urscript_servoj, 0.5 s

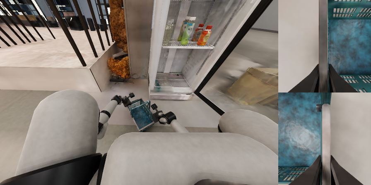R joints 20 27 -23 -120 4 55 -3, 419 -80 138, 47 25 -84, 48 -88 1, 13. L joints -10 21 -17 -77 -21 22 -53, 559 154 137, 26 -46 -85, -88 -48 0, 13. Torso joints 77. Base. Camera 66 59 813, 70 0 -71, 0 -100 0
servoj([0.3460, 0.4665, -0.4087, -2.1000, 0.0611, 0.9643, -0.0487]) # right
rq_move(219) # right
servoj([-0.1735, 0.3704, -0.2989, -1.3405, -0.3682, 0.3877, -0.9327]) # left
rq_move(218) # left
set_torso([0.077])
set_base([0.000, 0.000, 0.0000])

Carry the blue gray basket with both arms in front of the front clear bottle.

servoj([0.3395, 0.5136, -0.3485, -2.4070, 0.1614, 1.2509, -0.0217]) # right
rq_move(255) # right
servoj([-0.1806, 0.5284, -0.3399, -1.7185, -0.2679, 0.6738, -1.0045]) # left
rq_move(255) # left
